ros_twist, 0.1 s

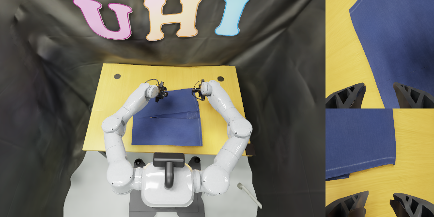R 651 -239 145, 48 7 -87, 87 3 49, 30. L 643 23 123, 45 -43 -79, -77 26 -58, 31. Camera -94 22 1266, 47 1 -88, 3 -100 1

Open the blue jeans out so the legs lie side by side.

right_twist: {linear: {x: -0.105, y: -0.136, z: 0.023}, angular: {x: 0.00, y: 0.11, z: -0.07}}
right_gripper: {position: 0.031}
left_twist: {linear: {x: -0.068, y: -0.102, z: 0.008}, angular: {x: 0.27, y: -0.22, z: -0.28}}
left_gripper: {position: 0.032}
